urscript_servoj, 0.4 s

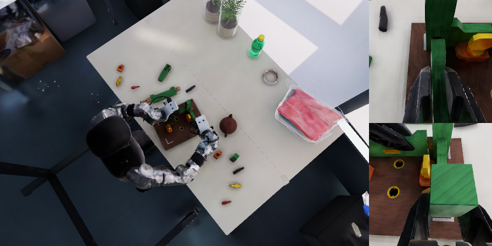R joints -50 -35 33 32 17 14 67, 349 -59 54, 15 78 -61, 98 -19 0, 26. L joints -24 23 -30 -22 -66 52 58, 314 46 41, 78 -15 -61, -18 -98 1, 14. Camera 107 -282 1257, 15 21 -97, 79 -61 -1
servoj([-0.8676, -0.6153, 0.5777, 0.5647, 0.2949, 0.2449, 1.1707]) # right
rq_move(174) # right
servoj([-0.4243, 0.3941, -0.5287, -0.3853, -1.1592, 0.9057, 1.0141]) # left
rq_move(211) # left

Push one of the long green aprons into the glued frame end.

servoj([-0.8535, -0.6239, 0.5781, 0.5313, 0.3008, 0.2589, 1.1650]) # right
rq_move(255) # right
servoj([-0.4634, 0.3831, -0.5333, -0.3225, -1.1241, 0.8887, 0.9678]) # left
rq_move(255) # left
